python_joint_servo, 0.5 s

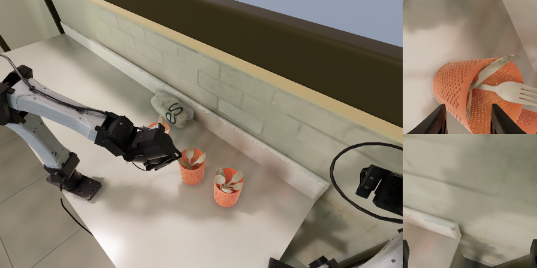R joints -42 39 64 -67 -34 -25, 189 -446 311, 83 0 -56, -2 -100 -3, 98. L joints -75 88 58 -32 -30 -104, 174 76 131, 59 -27 -76, 41 -71 57, 37. Camera -171 -170 713, 61 26 -75, 39 -92 0
right.servo_j([-0.740, 0.687, 1.119, -1.172, -0.591, -0.434])
right.gripper.move(0.098)
left.servo_j([-1.316, 1.540, 1.021, -0.558, -0.528, -1.822])
left.gripper.move(0.037)

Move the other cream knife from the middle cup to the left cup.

left.servo_j([-1.316, 1.540, 1.019, -0.548, -0.520, -1.821])
left.gripper.move(0.038)
